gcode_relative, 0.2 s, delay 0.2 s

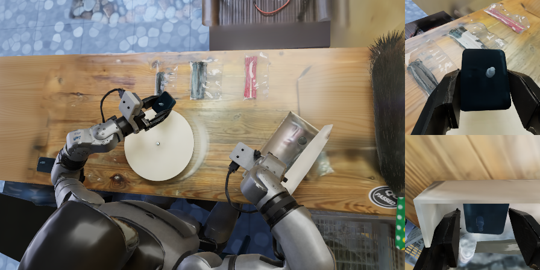R 227 -181 17, -1 0 -100, 98 -21 -1, 52. L 286 129 76, 79 -42 -45, -41 -90 13, 47. Camera 221 -146 708, 5 22 -97, 39 -90 -19

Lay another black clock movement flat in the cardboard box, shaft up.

T1 G91 G1 X0.0 Y0.0 Z0.0 A0.0 B0.0 C0.0 S51.1
T2 G91 G1 X1.0 Y-12.1 Z-0.8 A0.4 B-0.1 C-3.0 S30.0
